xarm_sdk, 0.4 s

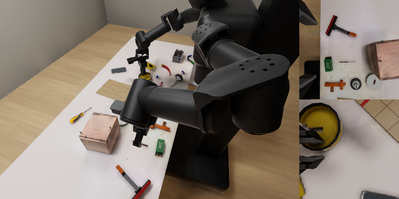R 448 -279 33, -1 0 -100, 66 -75 -1, 32. L 187 430 263, 6 0 -100, -4 -100 0, 107. Camera 57 743 851, 21 -65 -73, -95 -31 0
right.set_servo_cartesian([447.7, -278.7, 33.1, -179.6, 0.1, 41.3])
right.set_gripper_position(256)
left.set_servo_cartesian([186.9, 430.4, 263.1, -179.9, -3.2, -2.1])
left.set_gripper_position(850)

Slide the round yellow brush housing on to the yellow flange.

right.set_servo_cartesian([447.8, -278.9, 33.0, -179.6, 0.1, 41.3])
right.set_gripper_position(0)
left.set_servo_cartesian([187.1, 430.2, 263.1, -179.9, -3.2, -2.1])
